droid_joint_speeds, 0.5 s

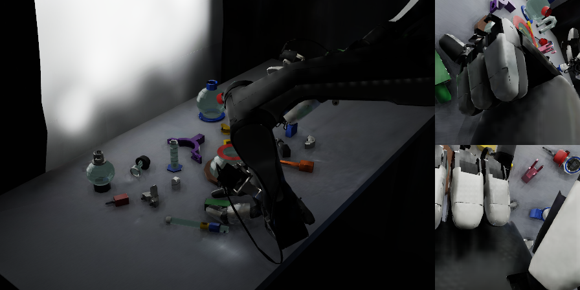R joints -37 -64 48 -61 -25 -141, 485 -97 150, 91 -36 -20, -7 -61 79, 62, tips 42 117 70, 45 30 77, 27 74 5, 40 74 -9, 51 73 -27. L joints 76 -80 63 -14 -72 163, 391 201 18, 56 23 -80, 50 -86 10, 33, tips 35 -102 70, 35 -43 71, 12 -75 5, 24 -76 -10, 38 -77 -26. Camera -248 942 737, 56 -66 -51, -76 -65 0

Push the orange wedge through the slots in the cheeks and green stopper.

[0.00, 0.00, 0.00, 0.00, 0.00, 0.00, 0.38, 0.000, 0.000, 0.000, 0.000, 0.000, 0.000, 0.000, 0.000, 0.000, 0.000, 0.000, 0.000, 0.000, 0.000, 0.000, -0.04, 0.14, -0.18, -0.05, 0.02, 0.04, 0.57, 0.000, -0.002, 0.000, 0.000, 0.000, 0.000, 0.000, 0.000, 0.000, 0.000, 0.000, 0.000, 0.000, 0.000, 0.000]
